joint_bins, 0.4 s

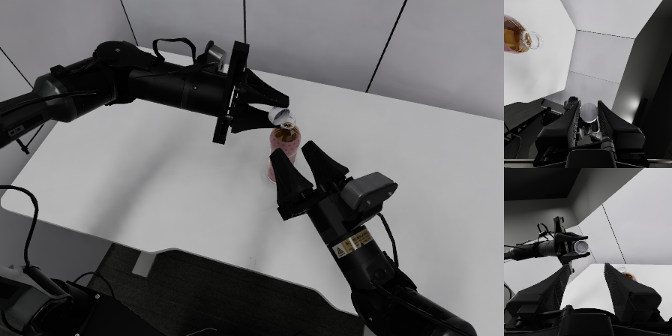R joints 47 81 -28 3 -56 23, 277 -30 306, 71 69 15, 68 -60 -43, 59. L joints -17 90 -71 -83 60 0, 322 13 339, 17 -96 -23, 24 -19 95, 29. Camera 20 -39 696, 48 14 -86, 28 -96 0

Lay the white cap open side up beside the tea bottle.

130 140 111 130 131 126 148 128 129 128 128 128 128 0
